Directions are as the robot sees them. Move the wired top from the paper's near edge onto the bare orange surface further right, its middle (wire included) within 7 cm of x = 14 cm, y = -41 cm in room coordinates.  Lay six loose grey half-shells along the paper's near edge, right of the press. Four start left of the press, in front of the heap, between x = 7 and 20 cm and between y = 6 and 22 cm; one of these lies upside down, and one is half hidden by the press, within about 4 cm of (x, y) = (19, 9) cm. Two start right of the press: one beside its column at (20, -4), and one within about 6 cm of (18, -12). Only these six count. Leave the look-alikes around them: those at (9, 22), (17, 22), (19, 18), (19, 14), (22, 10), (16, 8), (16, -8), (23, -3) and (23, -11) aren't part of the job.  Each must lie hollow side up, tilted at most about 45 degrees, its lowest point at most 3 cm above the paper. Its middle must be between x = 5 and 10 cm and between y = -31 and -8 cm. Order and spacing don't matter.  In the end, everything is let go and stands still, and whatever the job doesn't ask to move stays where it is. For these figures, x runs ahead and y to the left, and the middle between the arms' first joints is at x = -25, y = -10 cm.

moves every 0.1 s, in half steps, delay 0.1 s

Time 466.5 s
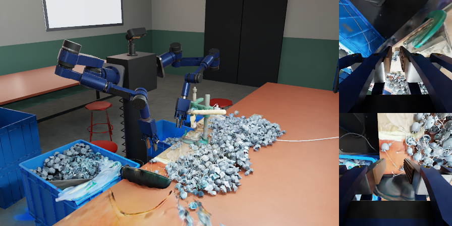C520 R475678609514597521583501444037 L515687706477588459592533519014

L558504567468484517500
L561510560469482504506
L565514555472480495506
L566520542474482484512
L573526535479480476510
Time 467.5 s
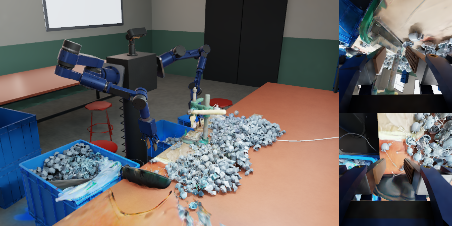C520 R475678609514597521583501444037 L550693723508561421595519524041

L542520500500490471512
L527516501502494482507
L512508499502498492500
hold
hold
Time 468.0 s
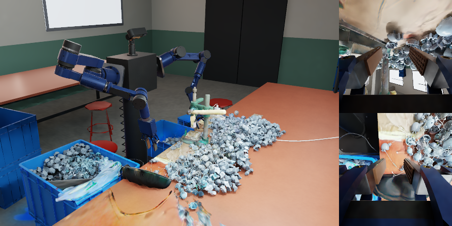C520 R475678609514597521583501444037 L558697723524558422595500530053

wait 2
L501520494
L503542486
L503542486
L500534486
L502526489
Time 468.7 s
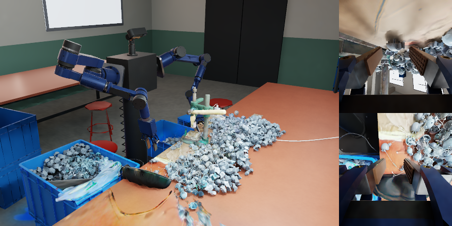C520 R475678609514597521583501444037 L559704721525558422595500530053

L500518490
L501510494500500500460
L499502498500500500460
L500500500500500500460
L500500500500500500465
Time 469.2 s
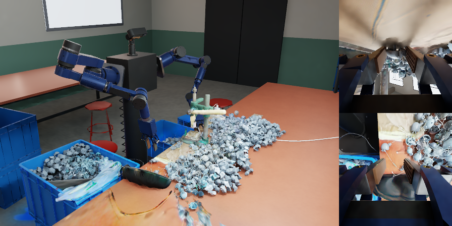C520 R475678609514597521583501444037 L559708719525558422595500530037

L500500500500500500465
L500500500500500500464
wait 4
L498470501497500499490
L497438499496502501490
L460430506490490524490
L423430512484478547490
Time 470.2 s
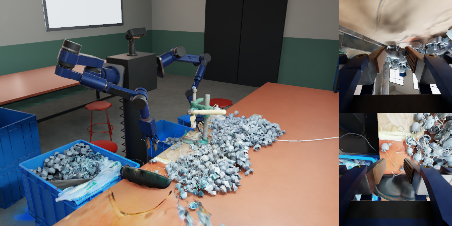C520 R475678609514597521583501444037 L557699720523556421595505531037

L406448509485474559490
L403458504485472566490
L413470483483472567490
L425480469482470566490
L435488452479470565490
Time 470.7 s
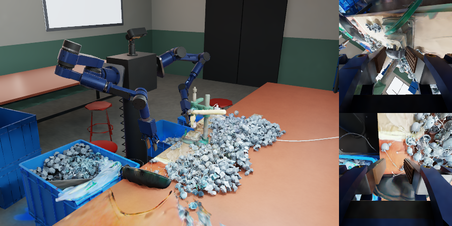C520 R475678609514597521583501444037 L534687718512554417563561548037

L442494440478470566490
L446496433481470567490
L447498427481472567490
L448498422479472568490
L448502422481474567490
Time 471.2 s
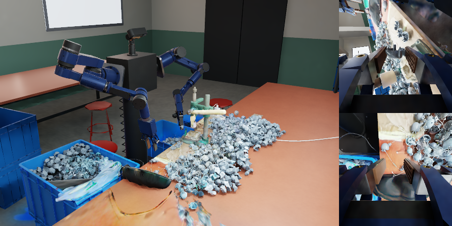C520 R475678609514597521583501444037 L519687702507543410496590543037

L449504419482474569490
L450506413482474569490
L452508409482476569490
L451510405482476569490
L451510400482476569490
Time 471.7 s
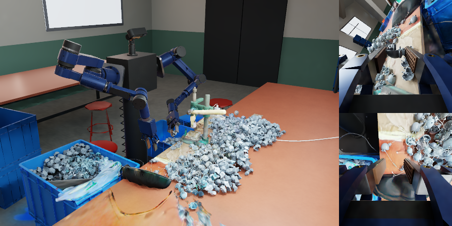C520 R475678609514597521583501444037 L507689679507531405431570518037

L453516401483476567490
L450512399482476569490
L447512398480478570490
L453524404485478559490
L459530409489480547490
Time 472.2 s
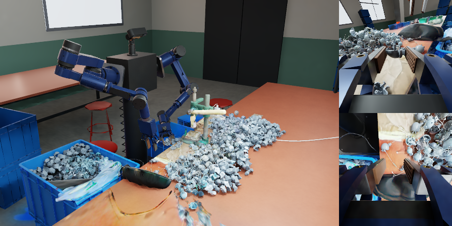C520 R475678609514597521583501444037 L495694652514521403401512489037

L474544441496486522490
L488556469504490499490
L495544486508492497490
L498532494507496495490
L498514497502498499518
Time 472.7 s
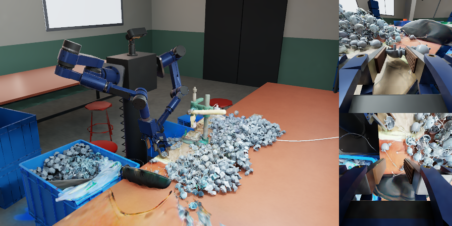C520 R475678609514597521583501444037 L492705640522523405403499477037

L500502500500500500518
L498498501500500500517
L500500500500500500506
hold
hold
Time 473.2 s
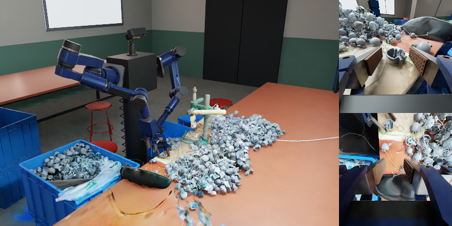C520 R475678609514597521583501444037 L492706640523523405403500476053

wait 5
R528506527 L501472504495504503500
R558512552 L498444508490506507500
R576516571 L505434535492508513500
R586520582 L514432563493510517500
R592520587 L530446589496506519500
R590520588 L532458607502504520500
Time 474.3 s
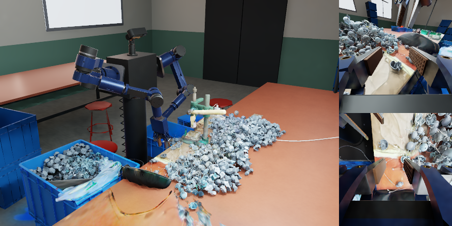C520 R493682624514597521582501443037 L493691650514518403402487484053

R590520584 L538462612504502517500
R588520582 L543466611506500515500
R585522592 L546472609507498514500
R587522588 L552472610508496512500
R582522584 L551476606511494509500
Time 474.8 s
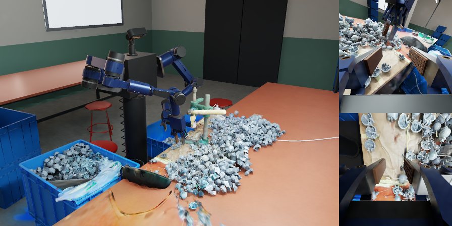C520 R517688646514597521582500443037 L503681679510524404405472483053

R580524581 L553480602513494505500
R565530567 L547484586511496502500
R550532555 L540486575511496502500
R534524539 L530490554508496502500
R524518525 L523490540506498501500
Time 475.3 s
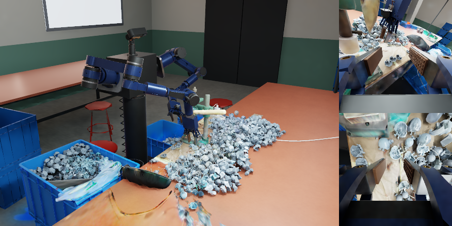C520 R535695663514597521583500444037 L514675702513534407408470476053

R510510515 L512496521
R502502503 L503500505
hold
hold
R504516502500500500486
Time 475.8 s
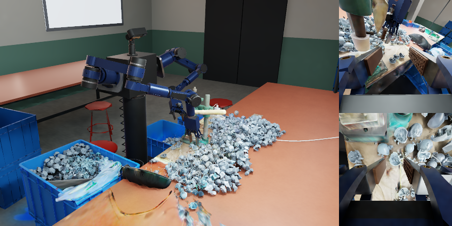C520 R537697665514597521583500444037 L516674706513536408408471475053

R508534504500500500486
R505534507500500500486
R503526505
R502520503
R501518504
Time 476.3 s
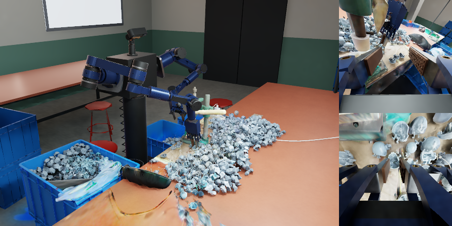C520 R539703666514597521583500444019 L516674706513536408408471475053

R499510503500500500481
R500502500500500500481
R500500500500500500492
hold
hold
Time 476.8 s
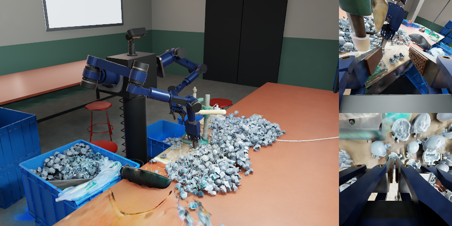C520 R539705666514597521583500444003 L516674706513536408408470475053

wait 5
R487474499
R473450499
R444450490
R420458480
R401478469
R384494466
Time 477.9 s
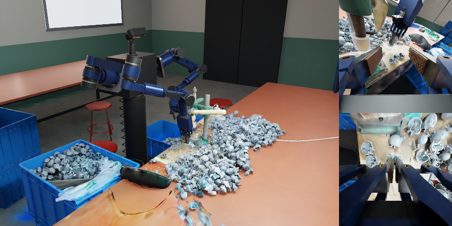C520 R524695665514597521583500444004 L516674706513536408408470475053

R391502461
R400506467
R436528478
R473550485
R486544497
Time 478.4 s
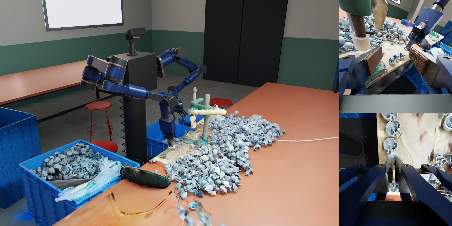C520 R501699657514597521583500444004 L516674706513536408408470475053

R494532502
R498516501500500500514
R498506501501500502513
R500500500500502500510
hold
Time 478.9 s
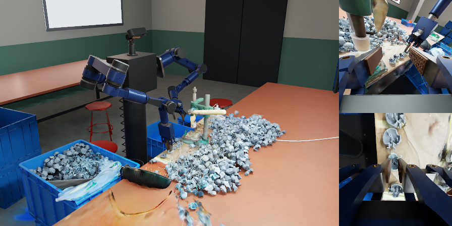C520 R500705657514597521583500444014 L516674706513536408408470475053

hold
hold
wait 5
R503470501
R507438500502500499500
R561448511508500494500
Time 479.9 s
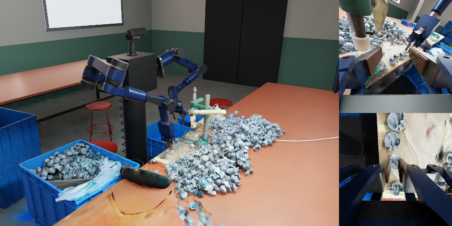C520 R500700658514597521582500443014 L516674706513536408408470475053

R608466523513500491500
R623482527513500491500
R623488530515500490500
R621496531513500491505
R615500537512500492505
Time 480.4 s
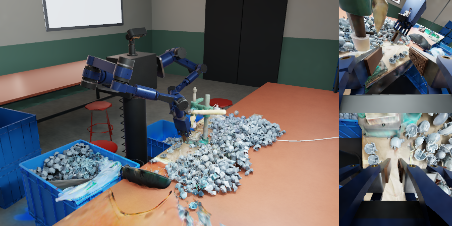C520 R528693664522592533582501443015 L516674706513536408408470475053

R587512545508500494516
R565524548503500498514
R544522535502500499516
R528516527500500500510
R511510516500500500506
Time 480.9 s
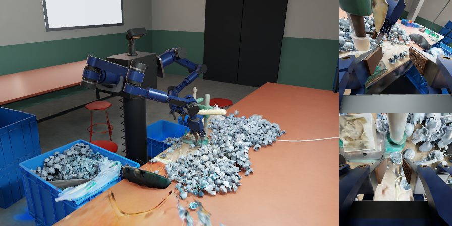C520 R548697674525589537582500443034 L516674706513536408408470475053

R503502505
hold
hold
hold
R503516505500500500489
R508530509500500500489
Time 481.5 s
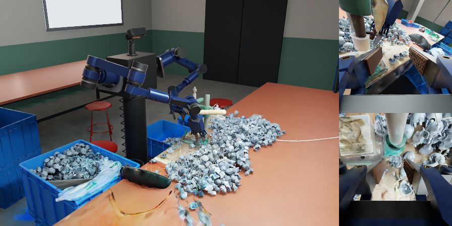C520 R549698675525589537582500443035 L516674706513536408408470475053

R507530510500500500489
R505526511
R504520509
R503516508
R501508504500498500477
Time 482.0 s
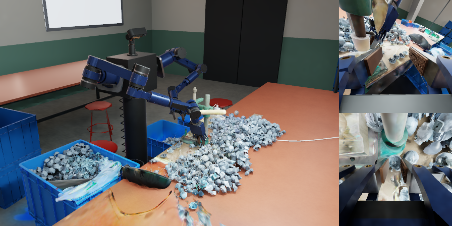C520 R551705677526589537582500443024 L516674706513536408408470475053

R499502503500498500477
R500500500500500500487
hold
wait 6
R497474495
R492444488
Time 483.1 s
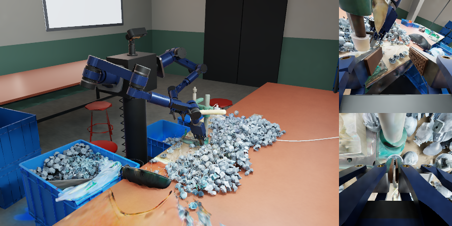C520 R551704678525589537583500444003 L516674706513536408408470475053

R457448474
R423464459
R402482449
R389494445
R390500447
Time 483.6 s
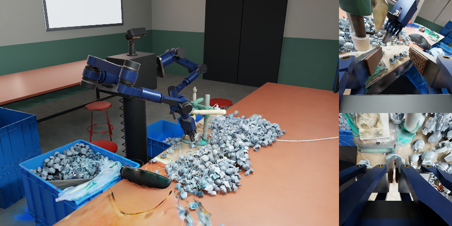C520 R532695670525589538583500444003 L516674706513536408408470475053

R389500445
R388500446
R388498446
R395504451
R407508450
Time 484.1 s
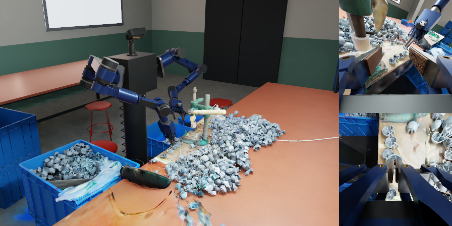C520 R502695657525589538583500444003 L516674706513536408408470475053

R441530470
R475550485
R488544496
R494532499
R500516500500500500514
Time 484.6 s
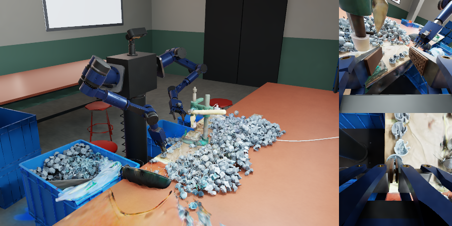C520 R491703652525589537582500443003 L516674706513536408408470475053

R500502500500500500513
R500500500500500500511
hold
hold
hold
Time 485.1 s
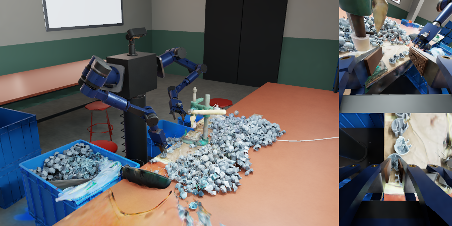C520 R491705652525589538582500443014 L516674706513536408408470475053

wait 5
R502468499
R502436499
R519414475500500500526
R534402450500500500526
R540414446499502498537
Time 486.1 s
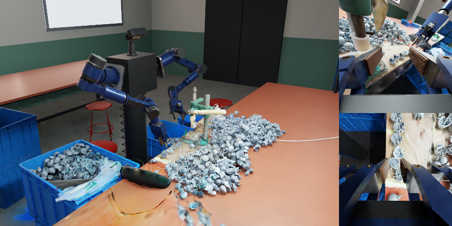C520 R493691649524589538583501444030 L516674706513536408408470475053

R535430452499502498523
R529448461499500498524
R520462472499500498514
R510480486500500500509
R503496498
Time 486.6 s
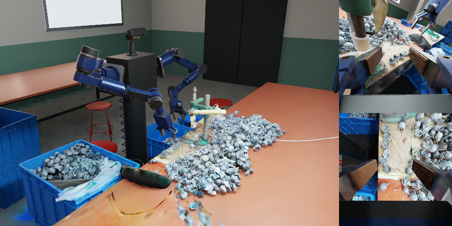C520 R500676639525589537583500444068 L516674706513536408408470475053

hold
hold
hold
hold
hold
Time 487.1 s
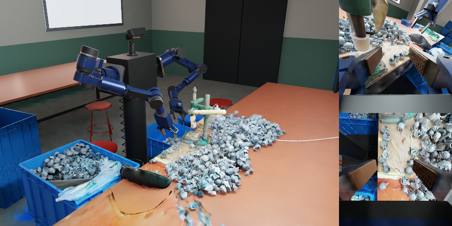C520 R500675638525589537583501444069 L516674706513536408408470475053

hold
hold
hold
hold
hold
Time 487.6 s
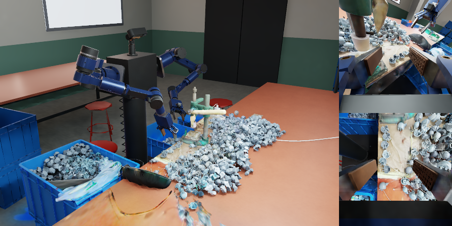C520 R500675638525589537583501444069 L516674706513536408408470475053

hold
hold
hold
